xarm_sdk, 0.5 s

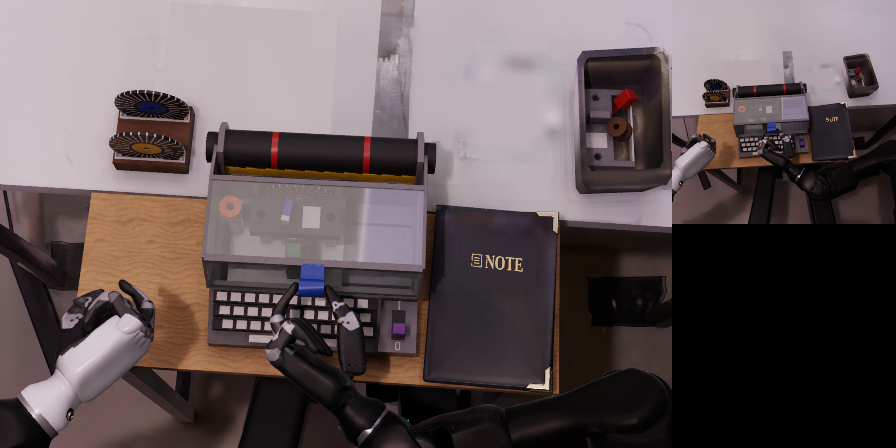R 419 -7 133, 97 -7 -24, 7 100 0, 29, tips -28 92 161, -33 142 176, -34 100 113, -51 109 108, -69 116 101. L 416 211 158, 90 26 -36, 27 -96 0, 19, tips -11 112 151, -9 161 146, 8 124 97, 22 122 94, 44 125 93. Camera 157 -28 1267, 28 -1 -96, -2 -100 0
right.set_servo_cartesian([418.6, -7.2, 133.1, -179.7, 76.1, 176.3])
right.set_gripper_position(375)
right.move_thumb(-28.2, 91.6, 160.6)
right.move_index(-32.7, 141.6, 175.5)
right.move_middle(-34.5, 99.7, 112.9)
right.move_ring(-50.7, 108.5, 108.0)
right.move_little(-69.5, 116.0, 100.9)
left.set_servo_cartesian([415.5, 210.8, 158.0, -179.8, -69.0, 15.8])
left.set_gripper_position(266)
left.move_thumb(-10.8, 112.4, 151.0)
left.move_index(-9.1, 160.7, 146.4)
left.move_middle(7.6, 123.8, 97.0)
left.move_ring(22.5, 122.4, 93.5)
left.move_little(44.0, 125.0, 93.5)

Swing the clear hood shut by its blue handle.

right.set_servo_cartesian([416.3, -7.0, 126.3, -178.2, 75.3, 177.7])
right.set_gripper_position(114)
right.move_thumb(-28.3, 90.7, 160.9)
right.move_index(-32.7, 141.4, 175.5)
right.move_middle(-34.4, 99.7, 112.8)
left.set_servo_cartesian([415.5, 210.8, 157.9, -179.8, -69.0, 15.8])
left.set_gripper_position(336)
left.move_thumb(-10.8, 113.2, 150.7)
left.move_index(-9.0, 160.7, 146.4)
